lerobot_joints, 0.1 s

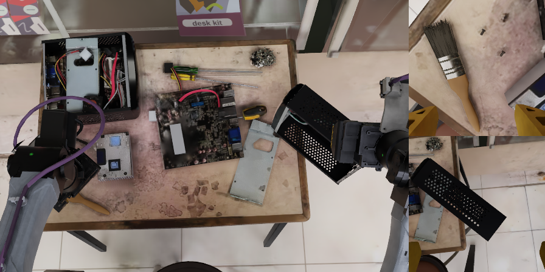R joints -13 77 98 -82 -6 -12, 280 -280 300, 48 -1 -88, 0 -100 1, 93. L joints 1 77 49 -58 -5 -51, 220 250 71, 7 9 -99, 79 -61 0, 59. Camera 54 -22 1052, 27 1 -96, 6 -100 0
{"right_j1.pos": -13.4, "right_j2.pos": 77.5, "right_j3.pos": 97.5, "right_j4.pos": -82.1, "right_j5.pos": -6.2, "right_j6.pos": -12.2, "right_grip.pos": 100, "left_j1.pos": 1.5, "left_j2.pos": 76.6, "left_j3.pos": 48.7, "left_j4.pos": -57.8, "left_j5.pos": -5.3, "left_j6.pos": -50.8, "left_grip.pos": 63}

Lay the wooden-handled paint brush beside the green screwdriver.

{"right_j1.pos": -13.4, "right_j2.pos": 77.5, "right_j3.pos": 97.5, "right_j4.pos": -82.1, "right_j5.pos": -6.2, "right_j6.pos": -12.2, "right_grip.pos": 100, "left_j1.pos": 6.0, "left_j2.pos": 76.3, "left_j3.pos": 51.9, "left_j4.pos": -62.9, "left_j5.pos": -1.5, "left_j6.pos": -54.3, "left_grip.pos": 59}
